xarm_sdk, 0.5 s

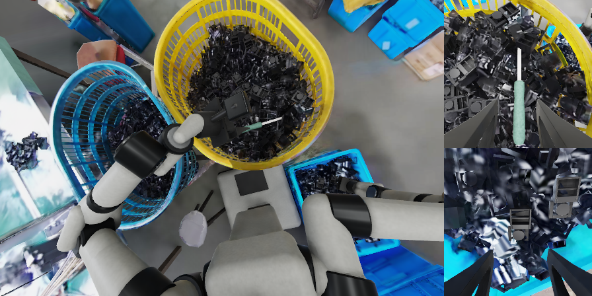R -24 -460 353, 0 0 -100, 54 84 0, 51. L 340 -70 864, -3 -71 -71, -100 4 0, 37. Camera 247 -67 1256, 11 18 -98, -29 -94 -20
right.set_servo_cartesian([-23.8, -460.1, 352.9, -180.0, 0.1, 147.2])
right.set_gripper_position(485)
left.set_servo_cartesian([339.9, -70.1, 863.9, -179.7, -45.1, -92.5])
left.set_gripper_position(352)

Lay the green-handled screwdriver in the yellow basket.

finish()
